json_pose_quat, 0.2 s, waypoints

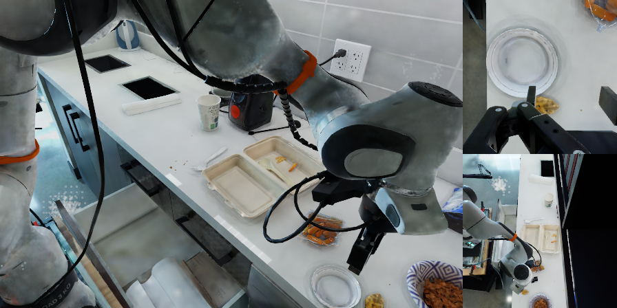R 463 -407 74, -1 1 -100, 100 6 -1, 70. Camera 32 -481 576, 57 58 -58, 71 -70 0
{"arm": {"position": [0.463, -0.407, 0.074], "rotation": [0.006, -0.687, -0.727, -0.003], "gripper": 0.070}}

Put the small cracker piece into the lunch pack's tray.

{"arm": {"position": [0.456, -0.439, 0.067], "rotation": [-0.001, -0.682, -0.732, 0.003]}}
